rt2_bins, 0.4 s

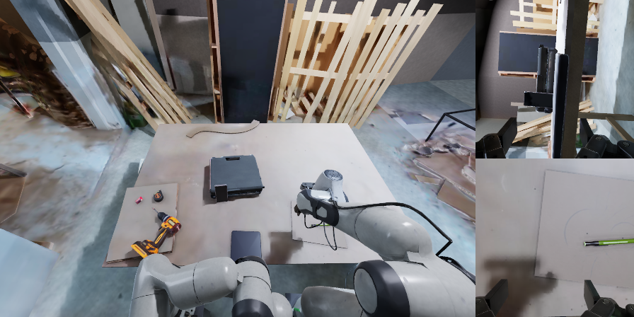R 402 -324 180, 0 0 -100, 2 -100 0, 88. L 75 -19 22, 100 7 -4, -3 -7 -100, 75. Camera -58 35 1109, 67 2 -74, 5 -100 2

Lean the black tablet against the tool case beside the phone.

0 128 128 128 128 128 128 0 128 128 118 133 127 126 39
